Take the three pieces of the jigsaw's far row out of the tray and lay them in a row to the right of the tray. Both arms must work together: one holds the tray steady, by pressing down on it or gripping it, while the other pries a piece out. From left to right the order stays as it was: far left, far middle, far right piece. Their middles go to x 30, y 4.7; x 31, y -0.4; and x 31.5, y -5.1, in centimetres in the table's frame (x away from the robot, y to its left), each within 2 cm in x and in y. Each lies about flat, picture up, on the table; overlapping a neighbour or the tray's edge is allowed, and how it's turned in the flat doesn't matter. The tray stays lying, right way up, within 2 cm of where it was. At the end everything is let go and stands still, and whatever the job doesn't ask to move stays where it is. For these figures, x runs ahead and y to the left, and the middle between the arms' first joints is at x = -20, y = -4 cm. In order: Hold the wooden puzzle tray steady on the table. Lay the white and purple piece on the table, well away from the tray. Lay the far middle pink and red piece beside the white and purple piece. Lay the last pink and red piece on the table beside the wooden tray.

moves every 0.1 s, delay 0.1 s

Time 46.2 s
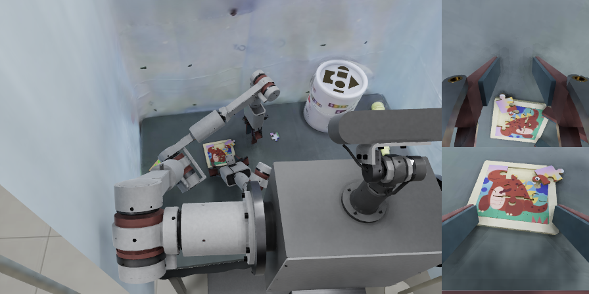C558 R501778407475568569594500533081e604740328 L527773429501600501541500409040e463719374

R503506498 L486500497500494500500e497509491
R503506498 L494500498499496499500
R503505499 L493500498500496500500
R502505499 L489500498500495501500
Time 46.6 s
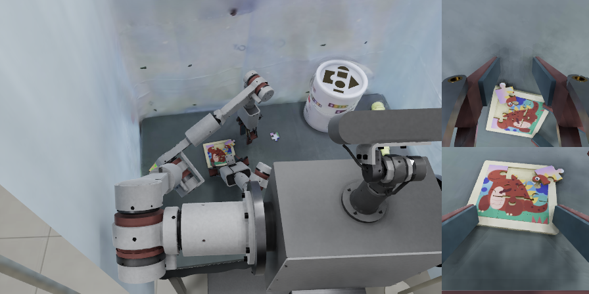C558 R501778407475568570594500533081e604740328 L522773428501600501548500412040e461722371

R503505498 L487500498500495501500
R503505498 L489500498500495500500
R503505499 L490500498500496500500
R503505499 L491500498500496500500
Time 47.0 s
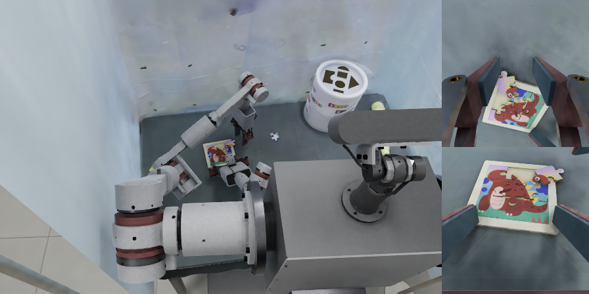C558 R501778407475568570594500533081e604740328 L517773427500600501554501416040e459723370

R503505498 L493500499500497500500
R503505498 L494500499500498501500
R503505499 L494500499500497501500
R502505498 L494500498500497500500
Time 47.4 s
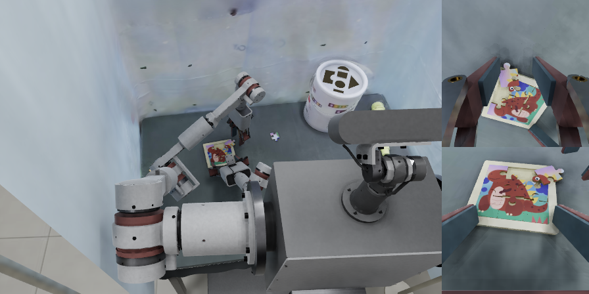C558 R501778407475568569594500533081e604740328 L514773426499600501557501418040e457724369

R503505498 L494500499500498500500
R503505499 L495500499500498500500
R502506499 L496500499500498500500
R503506498 L496500499500498500500
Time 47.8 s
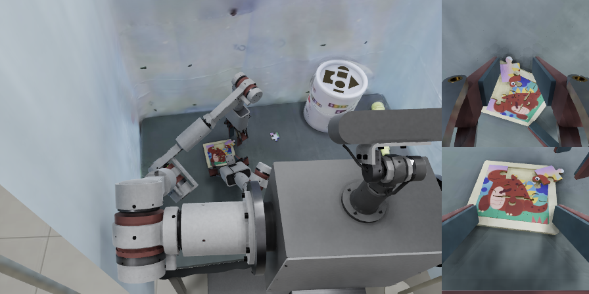C558 R501778407475568569594500533081e604740328 L512773426499600501560501420040e456725368

R503505498 L496500499
R503505498 L496500499499498500500
R503505499 L497500500
R503505499 L498500500
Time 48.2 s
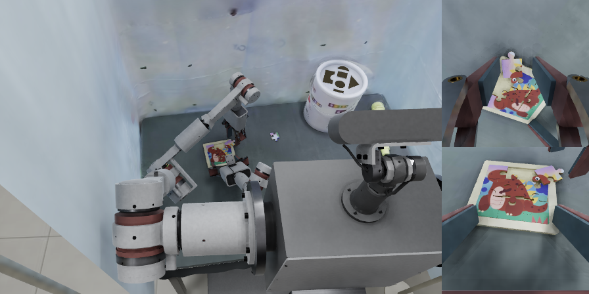C558 R501778407475568570594500533081e604740328 L511772425499600500562501422040e455725368

R503505498 L497500499500499500500
R503505498 L497500499
R503506498 L498500500500499501500
R502505499 L498500500
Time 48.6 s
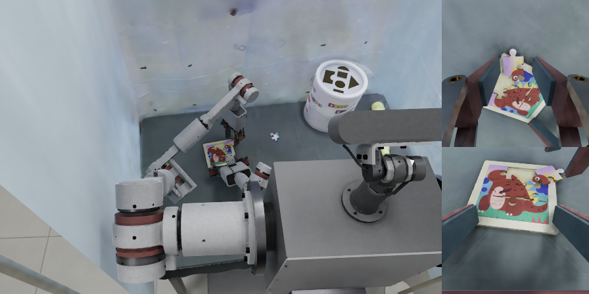C558 R501778407475568569594500533081e604740328 L509772425499600500563501423040e454725367

R503505499 L498500499500499500500
R503505498 L497500499
R503505498 L498500499500499500500
R503505499 L498500500
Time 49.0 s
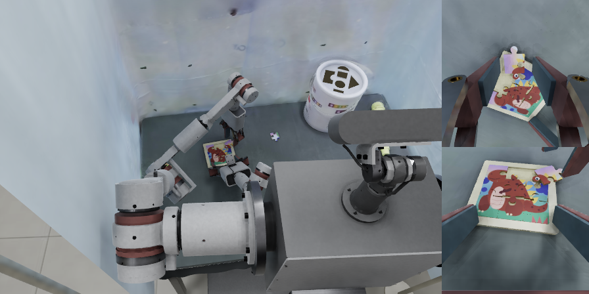C558 R501778407475568569594500533081e604740328 L509772425499600500564501423040e454726367

R502505498 L497500500500498500500
R503505498 L498500499
R503506499
R503505499
